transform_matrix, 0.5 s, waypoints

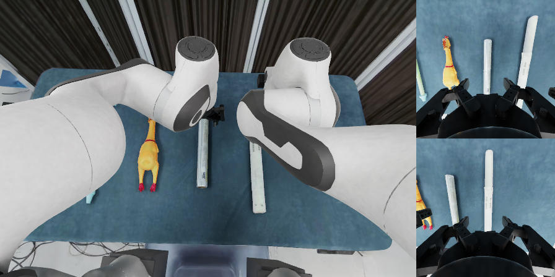R 466 -151 210, 1 4 -100, 6 -100 -3, 85. L 470 46 203, 3 3 -100, 9 -100 -3, 85. Camera 148 -12 850, 39 4 -92, 7 -100 -1
right matrix: 0.998 0.062 0.009 0.466 0.062 -0.997 0.035 -0.151 0.012 -0.034 -0.999 0.210; gripper: 0.085
left matrix: 0.996 0.086 0.034 0.470 0.085 -0.996 0.030 0.046 0.037 -0.027 -0.999 0.203; gripper: 0.085

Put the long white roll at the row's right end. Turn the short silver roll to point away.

right matrix: 0.999 0.054 -0.002 0.468 0.054 -0.999 -0.001 -0.158 -0.003 0.001 -1.000 0.214
left matrix: 0.998 0.057 0.000 0.461 0.057 -0.998 -0.001 0.043 0.000 0.001 -1.000 0.214
